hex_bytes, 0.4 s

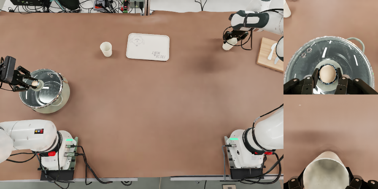R 632 974 769, 0 100 0, 100 0 3, 77. L -574 842 385, 53 85 6, 11 0 -99, 43. Camera 1033, 1 93 36, 100 -1 0

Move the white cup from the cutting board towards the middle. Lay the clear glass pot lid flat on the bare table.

73A6015A28018037E496D9FA64E6478057FB7F3F66
